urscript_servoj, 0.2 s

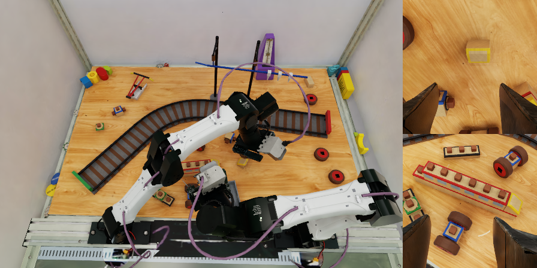R joints 97 76 58 -19 63 31, 99 34 227, 83 49 -27, 51 -86 2, 56. L joints -57 138 139 -78 18 64, 258 -126 118, -13 -36 -92, -84 53 -9, 55. Camera -178 10 953, 51 3 -86, 2 -100 -2
servoj([1.6992, 1.3255, 1.0129, -0.3231, 1.0939, 0.5473]) # right
rq_move(92) # right
servoj([-0.9994, 2.4103, 2.4316, -1.3569, 0.3081, 1.1195]) # left
rq_move(93) # left

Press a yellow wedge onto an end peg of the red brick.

servoj([1.6976, 1.3097, 1.0469, -0.3527, 1.0912, 0.5449]) # right
rq_move(91) # right
servoj([-0.9963, 2.4654, 2.4357, -1.3572, 0.2954, 1.0883]) # left
rq_move(91) # left
